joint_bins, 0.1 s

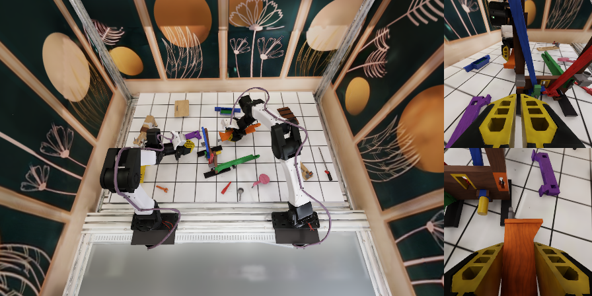R joints 23 137 114 -60 -41 -84, 414 -24 60, -15 65 -74, 96 29 5, 38. L joints 0 97 34 24 64 37, 331 152 106, 33 -91 -27, -94 -33 -2, 3. Camera -182 3 951, 51 1 -86, -1 -100 -1

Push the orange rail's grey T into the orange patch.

129 127 127 128 128 128 0 128 128 129 125 128 130 7
